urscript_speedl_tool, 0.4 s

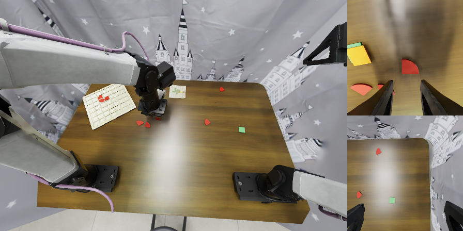R 367 180 231, 2 89 46, 100 1 -6, 90. L -88 438 223, -1 100 -1, 98 1 -20, 31. Camera 480, -2 89 45, 100 2 0

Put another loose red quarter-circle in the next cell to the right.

speedl(in_tool([0.000, 0.000, 0.000, 0.00, 0.00, 0.00]), a=5) # right
rq_move(0) # right
speedl(in_tool([-0.001, 0.006, 0.012, 0.01, 0.01, 0.05]), a=5) # left
rq_move(168) # left
